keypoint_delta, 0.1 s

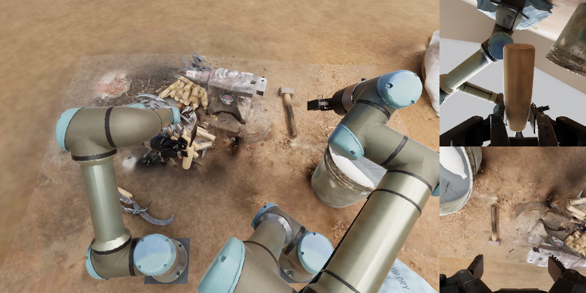R 341 584 507, -5 82 57, -100 -1 -6, 87. L -132 812 470, 86 -28 -42, 51 35 79, 35. Camera 1197, 0 86 52, 100 0 0

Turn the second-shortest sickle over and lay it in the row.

R479525535480491522482484504 L500500500483488473518512527
